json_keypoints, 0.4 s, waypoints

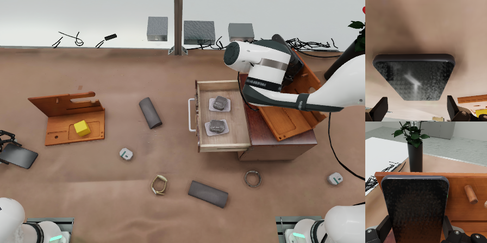R 587 -425 320, 27 -78 -57, -94 -33 1, 79. L 348 732 26, -26 -71 -66, 94 -33 -1, 88. Camera 14 7 1021, 45 -3 -89, -1 -100 2
{"right": {"points": [554.6, -331.0, 388.0, 633.8, -408.0, 319.5, 540.2, -441.2, 320.7]}, "left": {"points": [378.6, 816.6, 104.6, 399.0, 713.6, 25.2, 296.7, 749.4, 26.4]}}

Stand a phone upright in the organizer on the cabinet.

{"right": {"points": [554.4, -333.1, 379.1, 618.8, -414.1, 310.2, 558.3, -436.7, 310.6]}, "left": {"points": [380.5, 819.3, 102.8, 401.4, 717.0, 22.6, 299.4, 753.4, 22.7]}}
